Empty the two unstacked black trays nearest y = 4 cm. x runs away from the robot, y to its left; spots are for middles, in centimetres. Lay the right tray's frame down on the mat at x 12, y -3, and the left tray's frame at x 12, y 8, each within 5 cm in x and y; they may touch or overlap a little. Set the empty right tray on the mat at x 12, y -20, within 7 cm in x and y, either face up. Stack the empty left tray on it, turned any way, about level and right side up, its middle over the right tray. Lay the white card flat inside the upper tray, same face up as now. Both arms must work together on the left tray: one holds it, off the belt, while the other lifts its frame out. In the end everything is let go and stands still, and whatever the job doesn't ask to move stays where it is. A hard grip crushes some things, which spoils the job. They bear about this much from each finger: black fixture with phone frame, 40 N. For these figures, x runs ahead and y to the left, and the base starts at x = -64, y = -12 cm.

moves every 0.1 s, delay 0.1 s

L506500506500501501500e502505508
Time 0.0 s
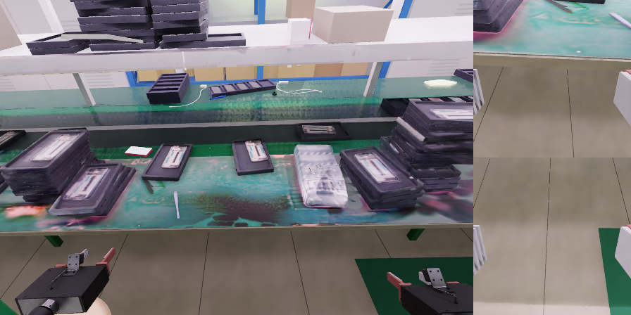C537 R599648316497564577600502503070e616626195 L400646335500538592600496502070e401633198 E500537

R498499502 L525498521499506504500e508515527
R498499502 L546491538499511508500e516524552
R499499501 L563480547500515511500e520525569
L567469545502518513500e520518573
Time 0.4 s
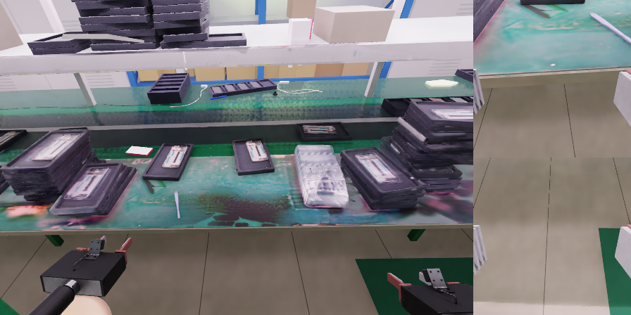C537 R599648316497564577600502503070e617626195 L413643346507540591599505490070e405638211 E500537

R499499501 L562466537503517513500e519510566
L541475522502511509500e513504543
L516488509502504503500e504501517
L504498502
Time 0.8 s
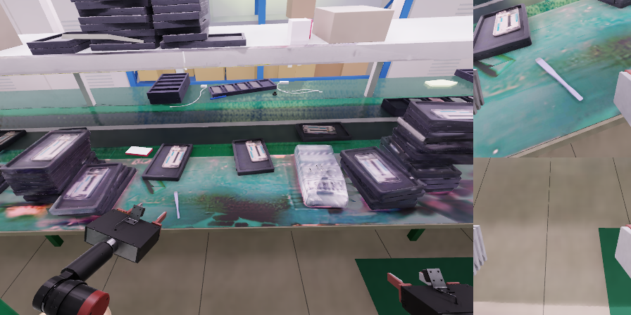C537 R599648316497564577600502503070e616626194 L434631360519539590594521472070e411643234 E500537

L502501499
L502501499
L502502500
L502502500
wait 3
R499502502500501501500e498502503
R499505505498503504500e495507509
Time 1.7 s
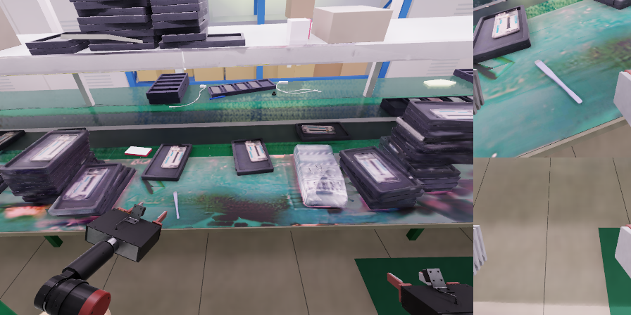C537 R598648316496564577600503503070e616626195 L434632360519539590594521472070e411643235 E500537

R499509509496507508500e492513518
R497513514496510511500e488517525
R493515519494511515500e484521533
R488515523492513518500e481523544
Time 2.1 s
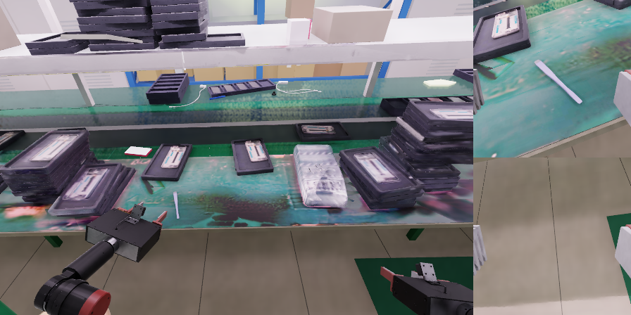C537 R597654322496568573597519488070e611633207 L434632360519539590594521472070e411643235 E500537

R481513526492514520500e479521550
R474509529490514521500e476518558
R466503530489514522500e474514565
R460496531488513521500e473507567
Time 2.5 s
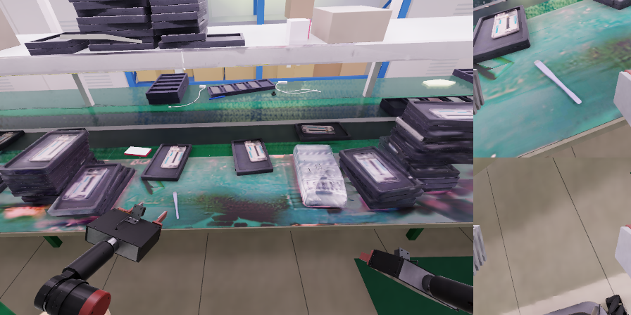C537 R586658333488577563581544462070e601640230 L434632360519539590594521472070e411643235 E500537

R455489530487511520500e472501571
R452481526487510519500e473493569
R451475521486509516500e473486567
R453469517486507513500e474480564
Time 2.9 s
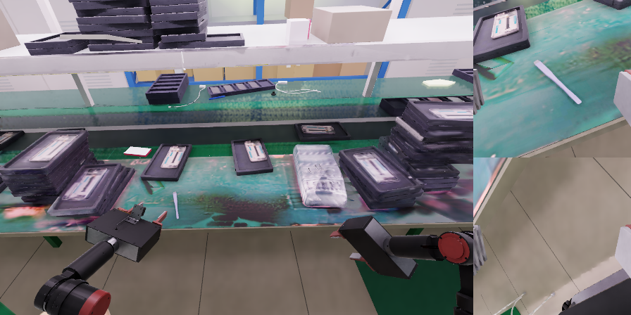C537 R568653342476583551561553442070e591640255 L434632360519539590594521472070e411643235 E500537

R456465512487506510500e475475558
R462463507489506507500e477473550
R469466502490505505500e480473541
R474469499490504503500e483473535
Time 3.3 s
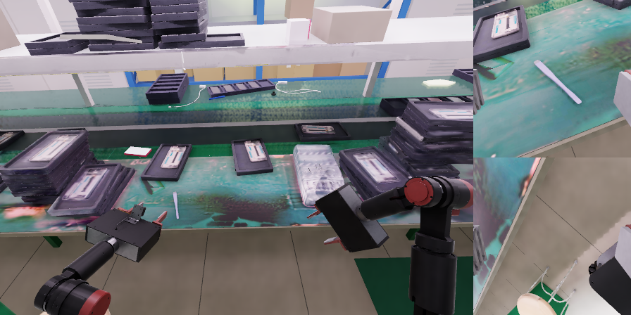C537 R549637346468588535546547425070e580629279 L434632360519539590594521472070e411643235 E500537

R480473497492504501500e486476528
R487480497495503500500e490483518
R493488499e495490510
R497496500e498497503
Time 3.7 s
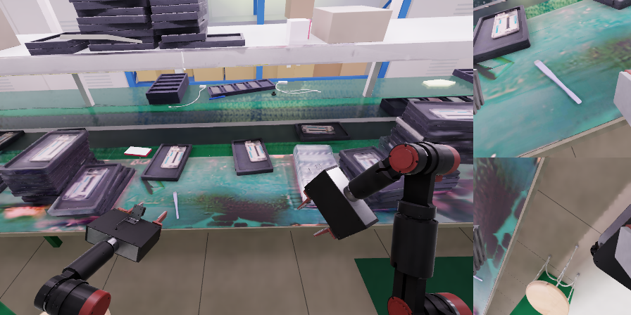C537 R543629345469590529542541419070e575621288 L434632360519539590594521472070e411643235 E500537

hold
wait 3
B505500499
B510501499
B515501500
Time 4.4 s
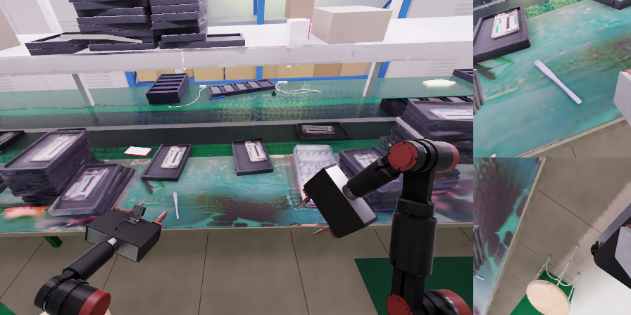C537 R543628346469590529542541419070e575621289 L434632360519539590594521472070e411643235 E500537

B518501500
B519501500
B519501500
B519502500
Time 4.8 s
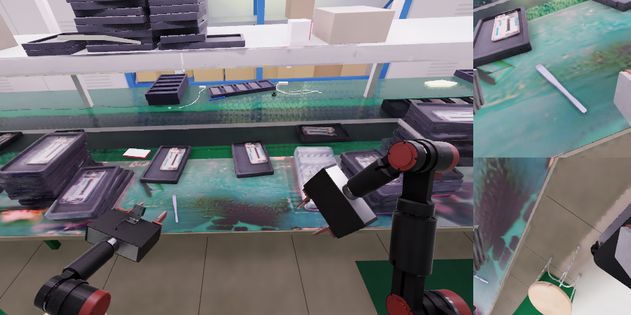C537 R544622344469590529542541419070e576614287 L436625359519539590594521472070e412636233 E500537

B519502500
B519502500
B519502500
B519502500
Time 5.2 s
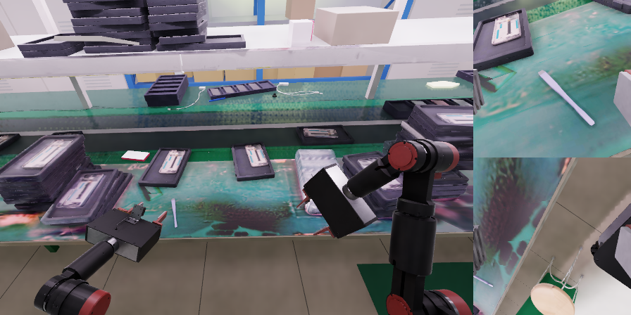C536 R538623348469590529543541419070e570615291 L429626362518539590594521472070e406637236 E500537

B519502500
B519502500
B519502500
B519502500
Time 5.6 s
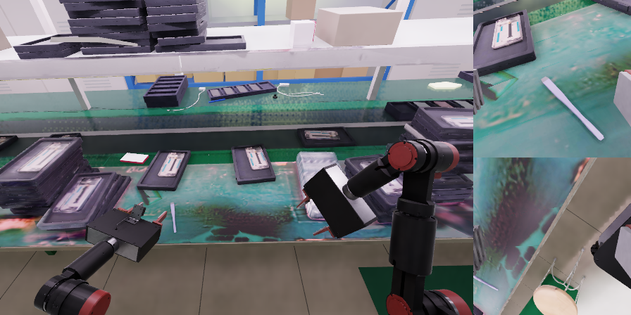C538 R542622344469590529542541419070e573615288 L433626360519539590593521471070e409637234 E500537

B519502500
B519502500
B519502500
B519502500
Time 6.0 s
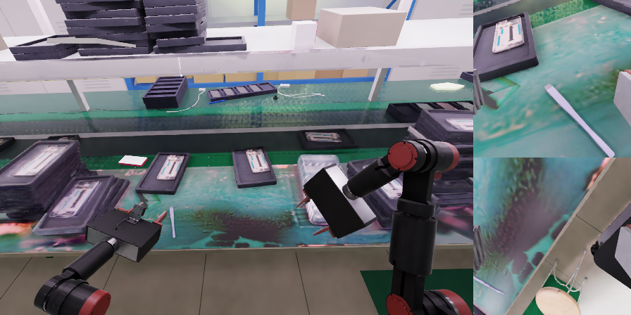C538 R540628345469590529542541419070e571620289 L431631360519539590594521472070e408642235 E500537

B519502500
B519502500
B519501500
B519501500
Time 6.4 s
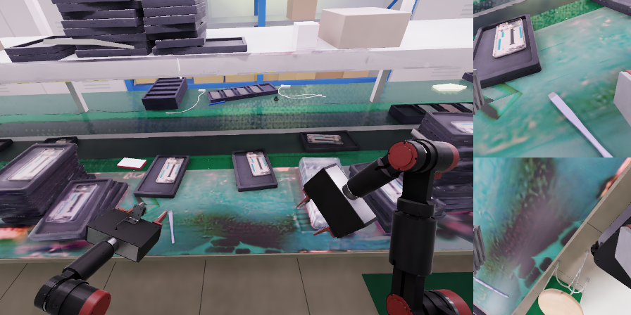C538 R543627342469590529542541419070e574619286 L434630357518539590594521472070e411641232 E500537

B519502500
B519502500
B519502500
B519502500
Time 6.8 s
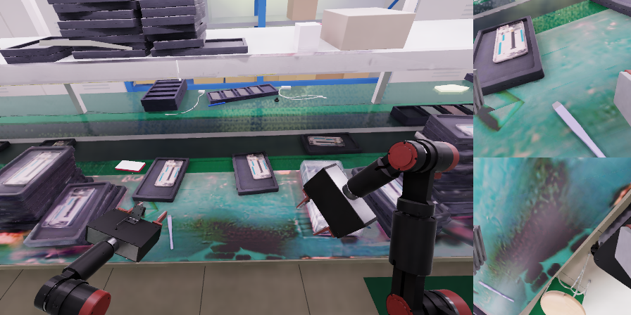C537 R543622348468590529543541419070e575614292 L434625362518539590594521473070e412636237 E500537

B519502500
B519502500
B519502500
B519502500
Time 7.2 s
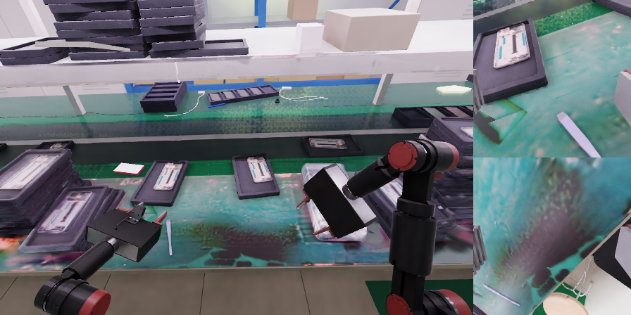C537 R543628345469590529541541419070e574620288 L434631361519539590593521471070e410642235 E500537

B519502500
B519502500
B519502500
B519501500
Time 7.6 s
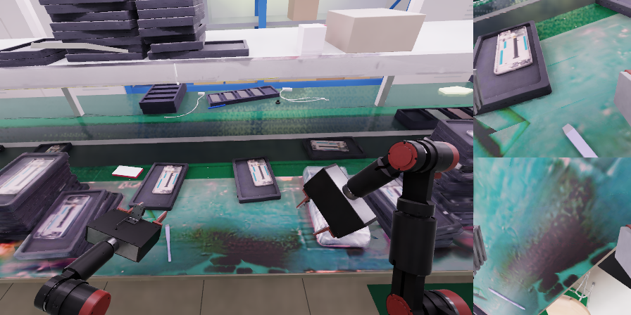C537 R541627345469590529542541419070e573619288 L432630360519539590594521472070e409641234 E500537

B519501500
B519502500
B519502500
B519502500
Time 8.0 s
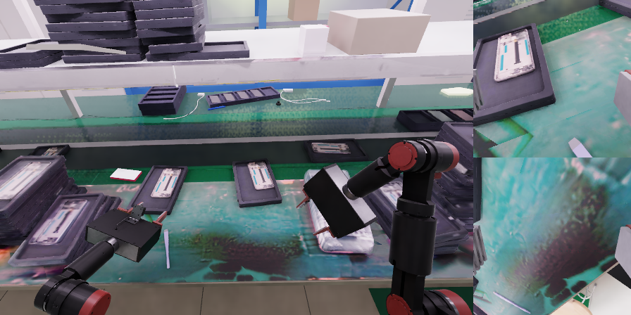C537 R542626347469590529542541419070e573618291 L433629362518539590594521472070e410640236 E500537

B519502500
B519502500
B519502500
B520502500
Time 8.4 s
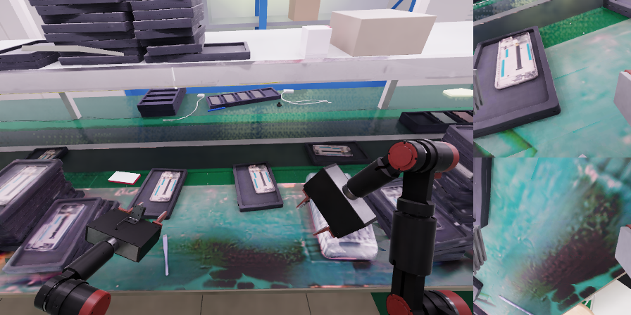C537 R541627347469590529542541419070e572619290 L432630362519539590593521471070e408641236 E500537

B520502500
B520502500
B519502500
B519502500
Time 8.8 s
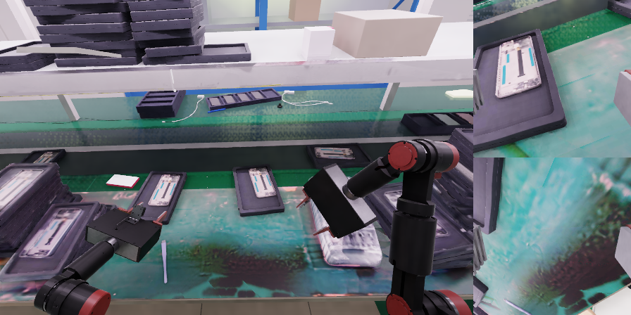C537 R543624342469590529543541419070e575616286 L434627356518539590594521472070e412638230 E500537

B519502500
B519501500
B519501500
B519502500
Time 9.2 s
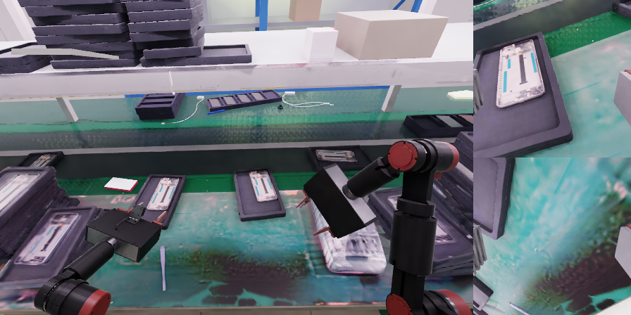C537 R542626346469590529542541419070e574618290 L433629361518539590594521472070e410640236 E500537

B519502500
B519502500
B519502500
B519502500
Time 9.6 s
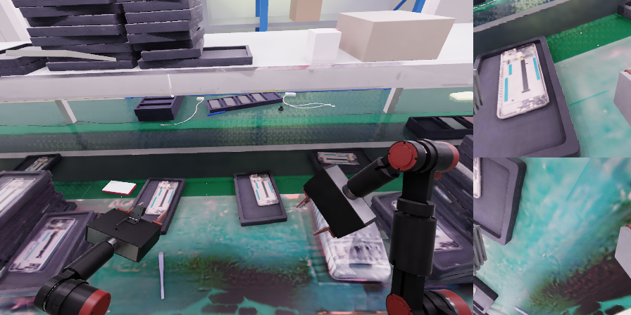C537 R543627347469590529542541419070e574619290 L434630361518539590594521472070e411641236 E500537

B519502500
B519502500
B519502500
B519502500
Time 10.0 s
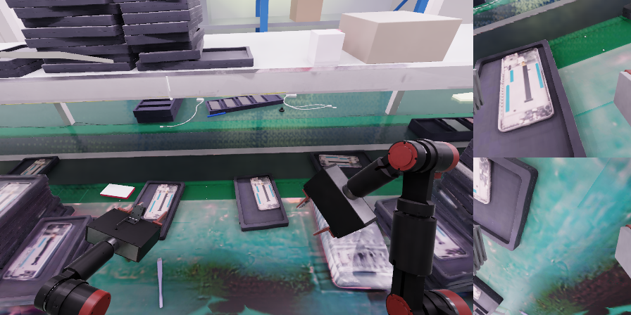C537 R547626346469590529542541419070e579619289 L439629361519539590594521472070e415641235 E500537

B519502500
B519502500
B519501500
B519501500
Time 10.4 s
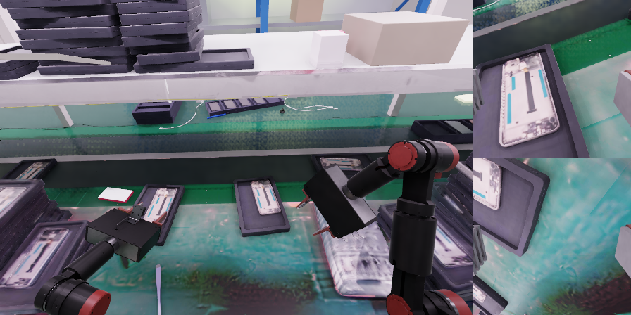C537 R542625347469590529542541419070e573617290 L433628362519539590594521472070e410639236 E500537

B519502500
B519502500
B519502500
B519502500
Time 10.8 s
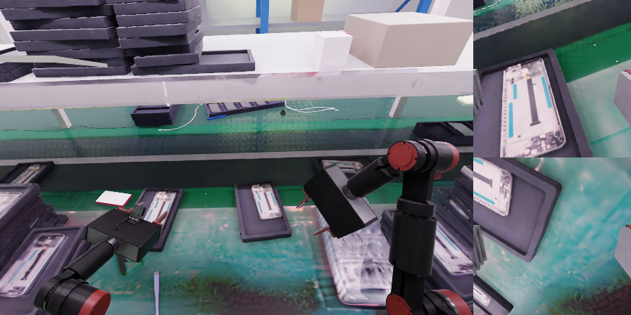C537 R543622345469590529542541419070e574614288 L434625360519539590593521471070e410636235 E500537

B519502500
B519502500
B519502500
B519502500
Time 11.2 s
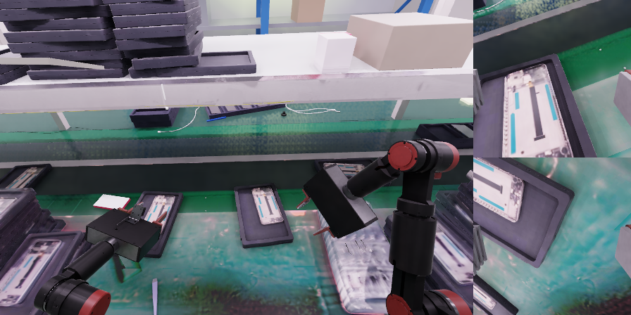C537 R542625346469590529542541419070e573617290 L433628361519539590594521472070e410639236 E500537

B519502500
B519502500
B519502500
B515501500
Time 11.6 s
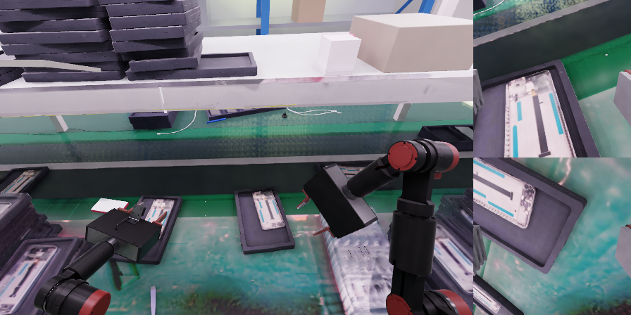C537 R546631346468590529543541419070e578623289 L437634359518539590594521473070e415645233 E500537

B510501500
hold
hold
hold
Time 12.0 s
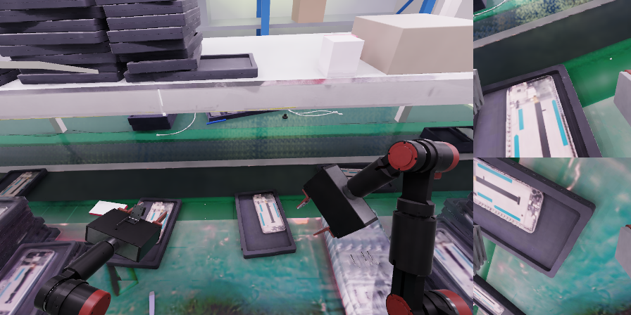C537 R540624347469590529543541419070e571616291 L431627361518539590594521472070e408638236 E500539

hold
E500563
E500563
E500525
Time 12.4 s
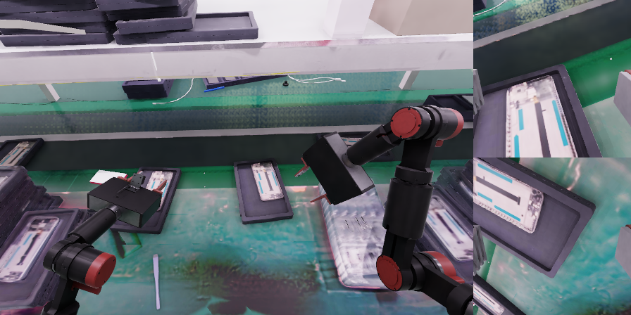C545 R546621344469590529542541419070e578614288 L438624359519539590594521472070e414636234 E500546

hold
hold
R498501500499501500500e499499501
R491505501495503500500e495496503
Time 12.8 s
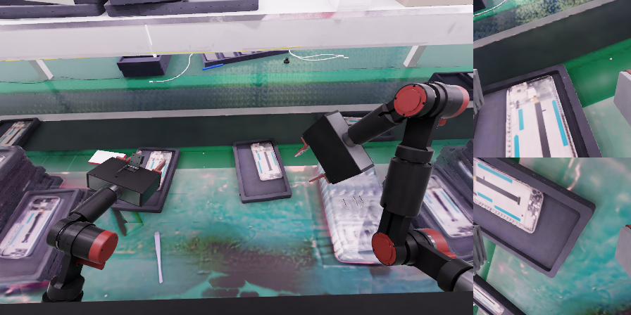C550 R546620344469591528542540418070e577612288 L437623359518539590594521472070e414634233 E500550

R482511502491505499500e489492504
R474515502489507498500e484489505
R470518500487509496500e482487506
R469521498487511493500e481485506
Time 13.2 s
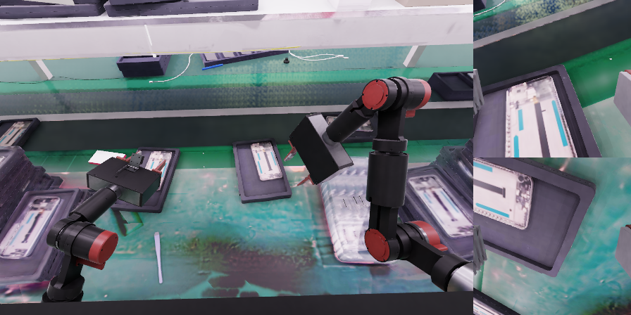C550 R538626344473595517535526410070e573609290 L437623359518539590594521472070e414634233 E500550

R471522496488511491500e480485505
R475522494489511490500e480484504
R480520493492510489500e481486502
R485517493494509489500e484488501
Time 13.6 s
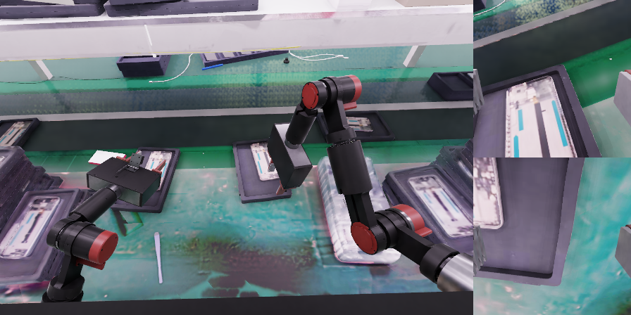C550 R525637342491600502519504402070e564602292 L437623359518539590594521472070e414634233 E500550

R491513494496507491500e488490501
R495507497499503495500e494495500
R498503499e498498500
hold
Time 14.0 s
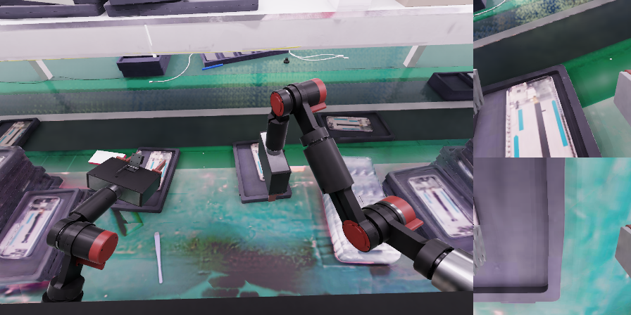C550 R522640340500600500513500401070e560599292 L437623359518539590594521472070e413634234 E500550

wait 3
R502505499500500500494 L500500500504509521494
R504510498500500500494 L500500500509518542494
R505512498499500500488 L504499502507513529488
R505511498499501500488 L508499505502505508488
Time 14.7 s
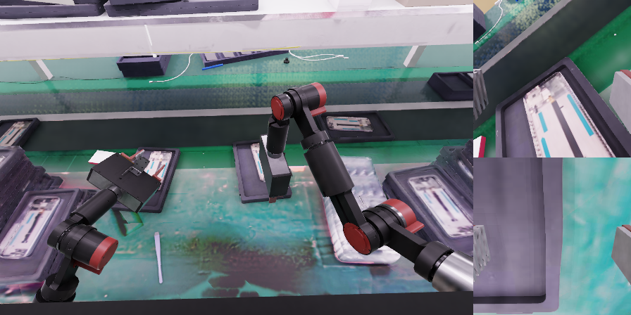C550 R524643340500600499512499401062e561601291 L438624359518540590573556461061e403634237 E500550

R504512498500501500488 L511499506500503502488
R503513499500500500488 L511499506501503502488
R502513500500500500488 L511499506501503502489
R500513500500500500488 L511499505501503502494
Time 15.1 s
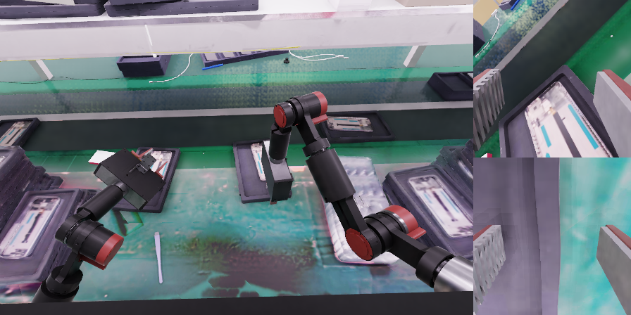C550 R525648340500600499511499401046e562604289 L442624361521539590570558458045e401634241 E500550

R500510499500500500488 L512498505501503502500
R500506499500500500488 L512498505501503502500
R500503500500500500488 L511498506501504503500e497498513
R500501500500500500488e495500496 L511498506501503503500e497498513
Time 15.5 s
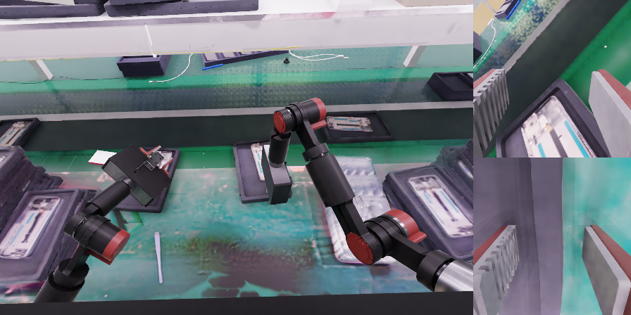C550 R525651340500600500511500401030e562605288 L447623364524539589566561456043e401633245 E500550

R500500500500500500488e495500496 L511498505501503502500
R500499499500499500488 L511498505501503502500
R500496499500499500488 L511498505501503503500
R500492500500500500490 L511497505501503503500
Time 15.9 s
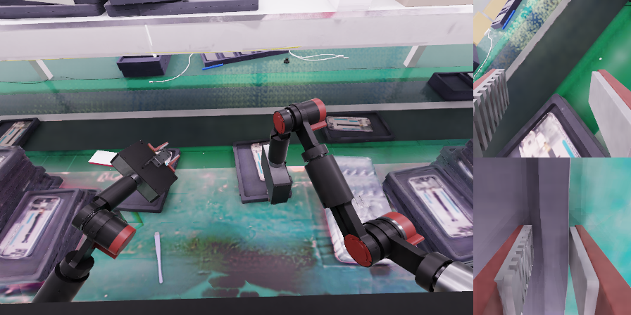C550 R525651340500600500512500401015e561605287 L452622366526539588561564454043e401633249 E500550

R500489500500500500492 L510498505501502502500
R500487500 L509498504500502501500
R500487500 L508498503500502501500
R502487501500497500500 L506498503501502501500
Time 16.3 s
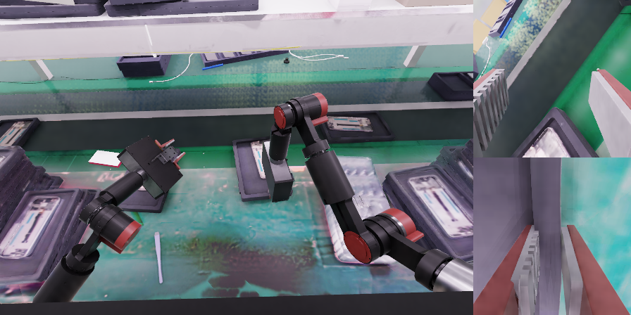C550 R525647340501600500512500401011e561604289 L455621367528539588558566452043e401632253 E500550

R504487503500494500504 L505499502
R505487504500493500500 L505499502501501502500
R505487503500492500500 L505499502
R503490502500494500500 L504499502
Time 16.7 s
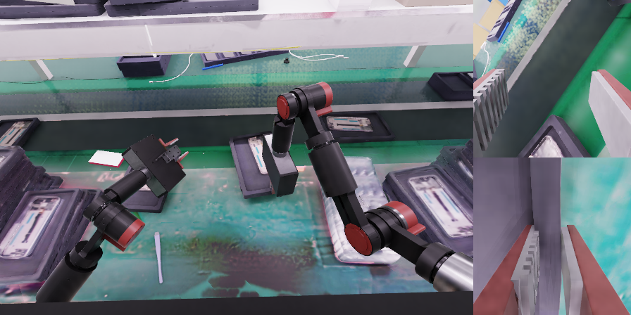C550 R527641341501600500522499403011e561601291 L458621368529539587556567452043e402632255 E500550

R504491503501496496500e494493502 L505499502500502501500
R506489504502495492500e491491502 L506499502
R505487504503494492500 L507498503501502501500
R505490503502496494500 L505498502
